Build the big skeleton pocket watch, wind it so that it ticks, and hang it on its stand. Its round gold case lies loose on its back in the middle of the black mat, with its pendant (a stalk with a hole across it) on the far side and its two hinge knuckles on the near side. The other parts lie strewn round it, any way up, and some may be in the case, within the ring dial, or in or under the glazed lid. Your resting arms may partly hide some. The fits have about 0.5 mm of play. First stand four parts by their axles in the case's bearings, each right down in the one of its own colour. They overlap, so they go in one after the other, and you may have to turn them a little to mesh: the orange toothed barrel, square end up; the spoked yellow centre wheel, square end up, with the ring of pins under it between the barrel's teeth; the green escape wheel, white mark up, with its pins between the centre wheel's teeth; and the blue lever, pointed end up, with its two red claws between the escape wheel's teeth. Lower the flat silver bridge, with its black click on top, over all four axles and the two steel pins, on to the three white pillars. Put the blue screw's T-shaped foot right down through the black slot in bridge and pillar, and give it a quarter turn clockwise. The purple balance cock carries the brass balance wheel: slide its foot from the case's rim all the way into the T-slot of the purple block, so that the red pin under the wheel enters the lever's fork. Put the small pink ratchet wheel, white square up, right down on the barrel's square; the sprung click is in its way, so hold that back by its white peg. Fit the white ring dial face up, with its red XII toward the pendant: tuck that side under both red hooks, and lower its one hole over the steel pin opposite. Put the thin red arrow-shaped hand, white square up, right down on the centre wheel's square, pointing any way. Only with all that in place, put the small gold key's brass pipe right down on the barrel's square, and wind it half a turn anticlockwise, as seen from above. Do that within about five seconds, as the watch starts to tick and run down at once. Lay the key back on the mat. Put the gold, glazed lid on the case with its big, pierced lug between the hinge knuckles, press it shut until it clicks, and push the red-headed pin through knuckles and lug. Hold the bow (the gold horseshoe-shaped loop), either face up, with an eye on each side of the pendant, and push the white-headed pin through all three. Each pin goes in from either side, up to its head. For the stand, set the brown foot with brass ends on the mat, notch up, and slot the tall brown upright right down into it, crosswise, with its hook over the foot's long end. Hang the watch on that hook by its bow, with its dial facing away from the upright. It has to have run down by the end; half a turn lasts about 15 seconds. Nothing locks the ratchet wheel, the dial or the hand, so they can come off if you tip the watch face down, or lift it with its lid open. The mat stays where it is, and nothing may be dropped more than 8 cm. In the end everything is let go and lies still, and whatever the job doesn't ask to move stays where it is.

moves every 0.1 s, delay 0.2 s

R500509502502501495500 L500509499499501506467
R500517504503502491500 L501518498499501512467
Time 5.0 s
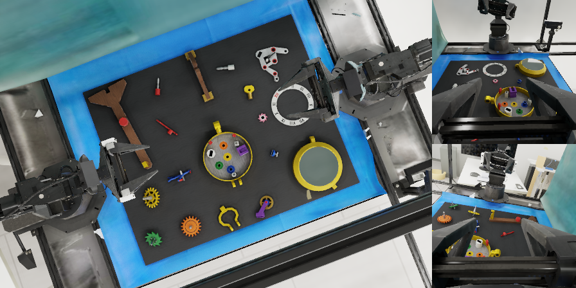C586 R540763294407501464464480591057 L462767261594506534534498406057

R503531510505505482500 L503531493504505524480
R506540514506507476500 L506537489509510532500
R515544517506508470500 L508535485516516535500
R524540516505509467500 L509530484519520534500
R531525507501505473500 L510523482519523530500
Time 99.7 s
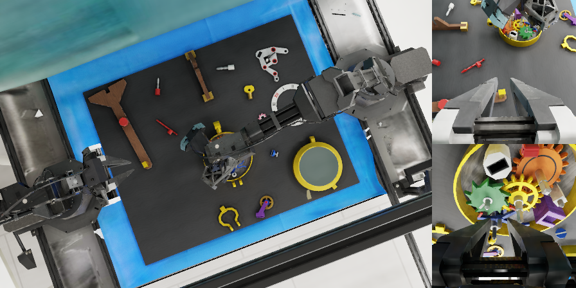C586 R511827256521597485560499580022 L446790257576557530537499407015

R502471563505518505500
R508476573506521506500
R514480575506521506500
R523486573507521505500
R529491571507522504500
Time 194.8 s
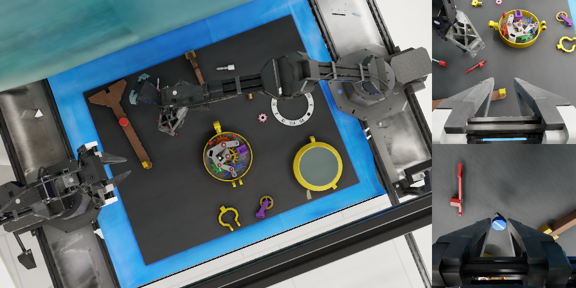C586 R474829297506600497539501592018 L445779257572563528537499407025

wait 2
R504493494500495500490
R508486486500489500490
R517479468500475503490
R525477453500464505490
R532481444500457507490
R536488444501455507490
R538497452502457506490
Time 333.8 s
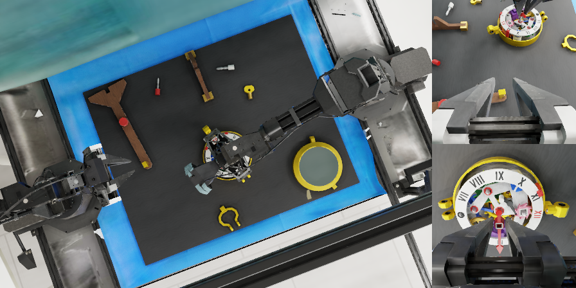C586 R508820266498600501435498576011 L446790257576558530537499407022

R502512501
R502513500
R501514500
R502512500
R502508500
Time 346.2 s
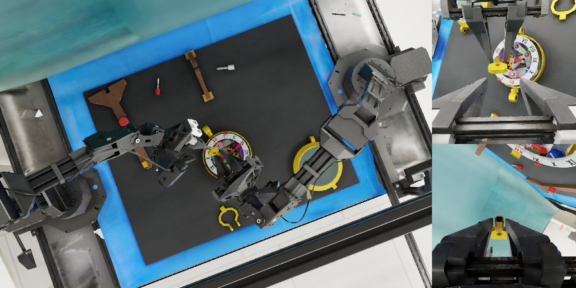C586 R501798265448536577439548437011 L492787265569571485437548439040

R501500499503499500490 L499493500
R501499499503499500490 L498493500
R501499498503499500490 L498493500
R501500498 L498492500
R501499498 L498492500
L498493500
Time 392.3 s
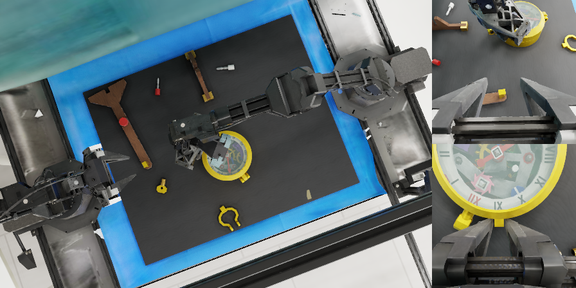C586 R489827272526596490466499406012 L446790257576558530537499407042

R500503500
R500502500
R500502500
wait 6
R501501500500500499514
R500501500499500499514
R498492500499500502511 L501488507496495503480
R494478501498501505500 L502478515492489506480
R495466503499506506500 L511476535484479512489
R497454504500511507500 L519480550479472517500
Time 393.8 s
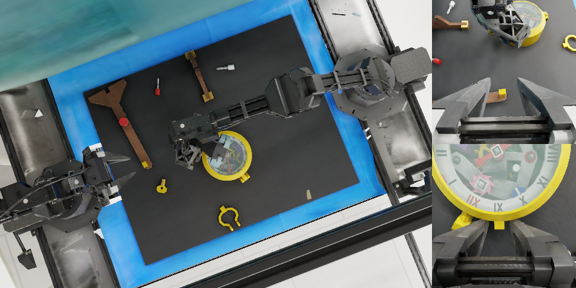C586 R489829272526596490465499406024 L446787259572562531542497409024

R503439505501523511500 L525495565476468519500
R509431506502533513500 L527505570476467518500
R517429508501538515500 L523519572479468516500
R523433508499539515500 L519526570481470515500
R530440509497539515500 L512535567483473513500
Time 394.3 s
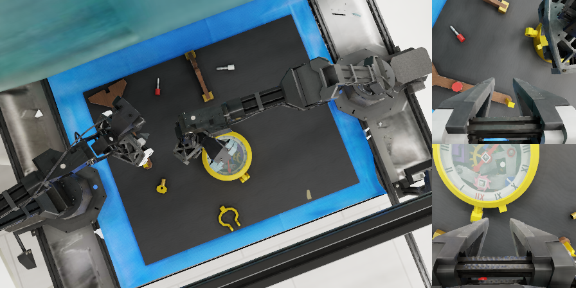C586 R490811274511598486436497423024 L455786282540586531577486438023

R535445509495539515500 L507539565485474512500
R542453510492539514500 L500546560486475511500
R545460511490538514500 L496548556487476510500
R548468514487538513500 L493545546490480508500
R551475515485537513500 L491540537492483506500
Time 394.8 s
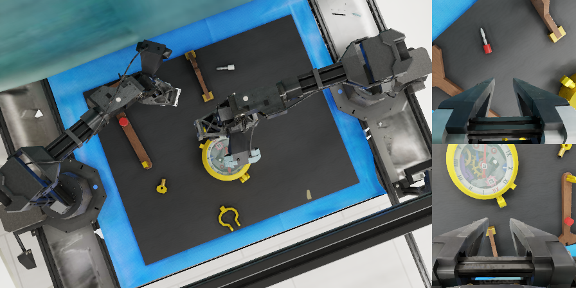C586 R504789280481597482405477479024 L459806311510598515597493478023

R553483516482536512500 L493527524496489504500
R554490517481535512500 L495517515498493502500
R554500517478533511500 L496505506500496501500
R554507517476532511500 L496497501
R553516517474530509500 L497491500
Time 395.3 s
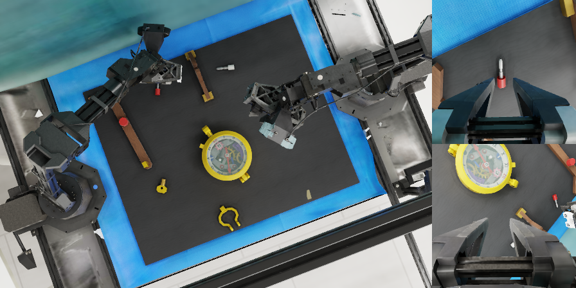C586 R529779289449583477421466550024 L456826323498600503600502497023

R552523517472529509500 L498490500
R546529515473525508500 L497490499
R540530513475521507500 L497490499
R530526510483513504500 L497490499
R522520507490507502500 L497490499
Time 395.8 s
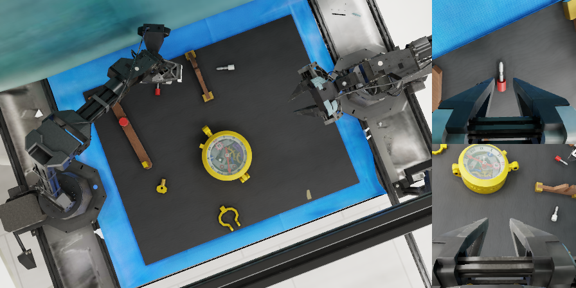C586 R551787297428563472458492590024 L456826323498600503600502497023

R510510503496503501500 L498489501
R502502500499500501500 L499490501
R498502499 L500494501
R498503499 L500497500
R498504500
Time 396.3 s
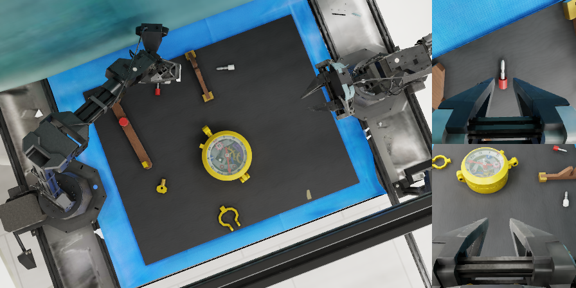C586 R557789299423556469463500593024 L455824323499600504600501498023

R498504500
R498504500
R498504500
R499504500
R499503499
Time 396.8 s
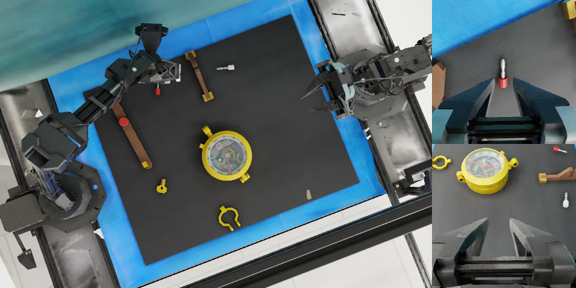C586 R557789299423556469463500593024 L455824323499600505600501498023

hold
hold
hold
hold
L497511496506500493500
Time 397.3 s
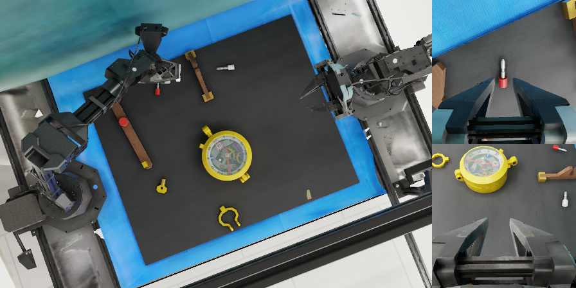C586 R556790299424557470463499593024 L455824323499600505600501498023

L493521493513500486500
L495526497514499485500
L498528500511499488500
L504521505507500493500
L509513511505501496500
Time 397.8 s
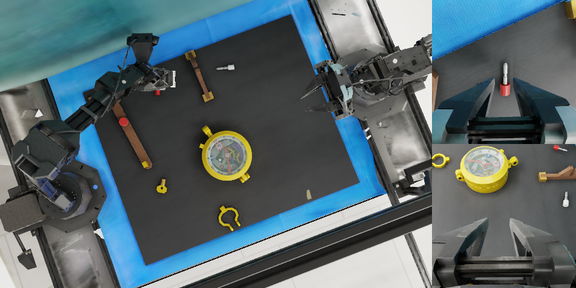C586 R556790299424557470463500593024 L453831322514597519599486499023

L505512505
L501511500499501500500
L500509498
L499509498
L499509498
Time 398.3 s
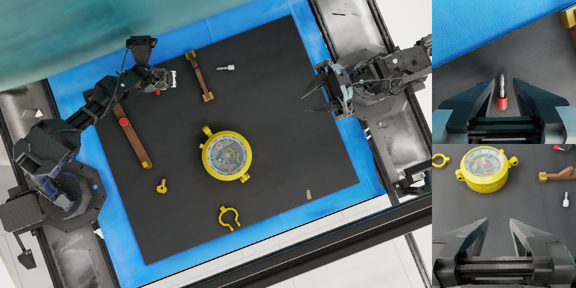C586 R556790299424557470463500593024 L455833324518595524598482499023

L499509498
L499509498
L499508498
L499506498
L500504499
L500502499
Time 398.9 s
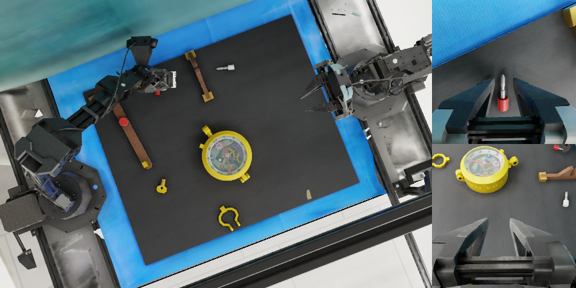C586 R556790299424557470463500593024 L455835324517596523598483498023

hold
hold
hold
L500500500500500501477
L500500500500501501477
L501500500500500500490
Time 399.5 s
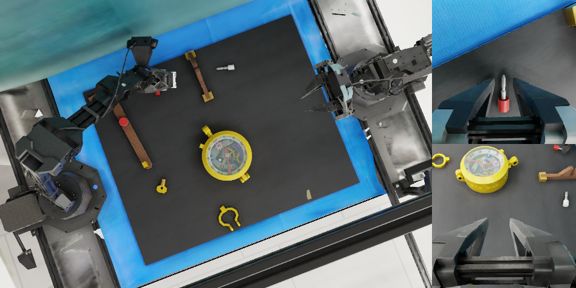C586 R556790299424557470463500593024 L455835323517596523599483498010

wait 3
L500494500
L500489500
L501484501501500499496
L502480502503500498496
L503483504503500498496
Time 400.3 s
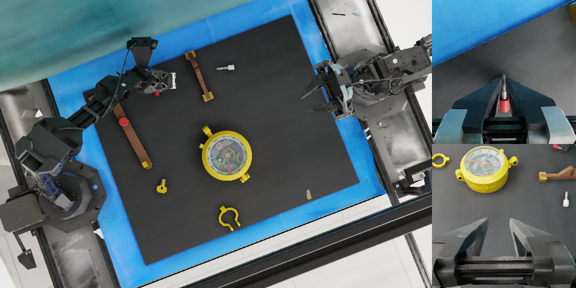C586 R556790299424557470463500593024 L454835322516596521599484498004

L503488503502500498496
L502491502
L502491503
L502492503
L502492504
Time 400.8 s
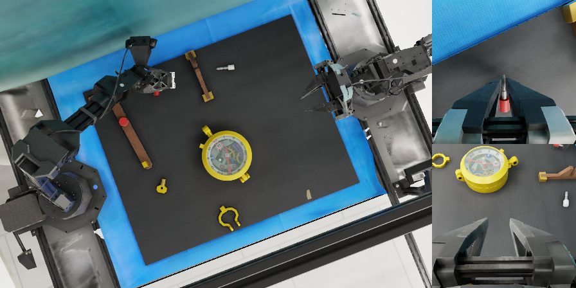C586 R556790299424557470463500593024 L454832322517596522599483498004

L502494503
L501496503
L501497502
L501498501
hold
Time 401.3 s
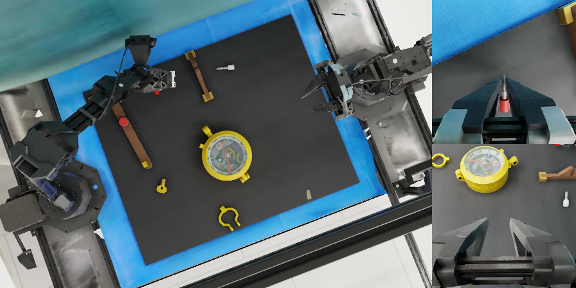C586 R556790299424557470463500593024 L455831323518596523598482498004

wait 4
R493503497507497497500 L506496496495493498496
R487506493513494494500 L513492492489486495496
R484511493524490491500 L520496480480477494496
R484514494532487489500 L524503470473471494496
R483513496538486491500 L528508462468470495496
